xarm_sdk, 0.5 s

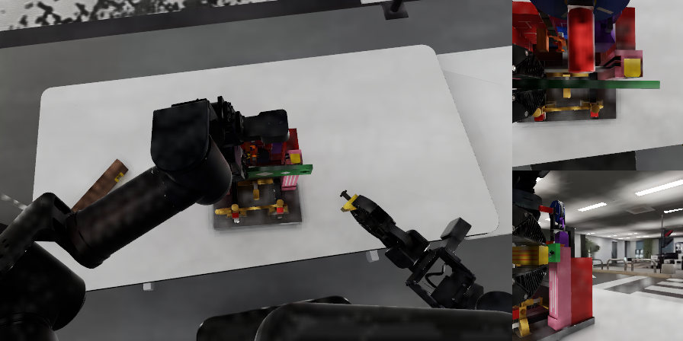R 305 -196 173, 84 55 0, -1 0 -100, 22. L 423 35 192, -3 -21 -98, -99 13 0, 10. Camera 141 58 925, 35 -7 -93, -19 -98 0
right.set_servo_cartesian([305.1, -195.7, 173.4, -90.2, 0.3, -56.7])
right.set_gripper_position(187)
left.set_servo_cartesian([422.5, 35.4, 192.3, 179.9, -12.4, -97.6])
left.set_gripper_position(87)

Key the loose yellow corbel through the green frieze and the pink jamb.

right.set_servo_cartesian([305.3, -195.6, 173.3, -90.2, 0.2, -56.6])
right.set_gripper_position(0)
left.set_servo_cartesian([422.4, 37.4, 193.8, 179.9, -12.6, -98.1])
left.set_gripper_position(0)
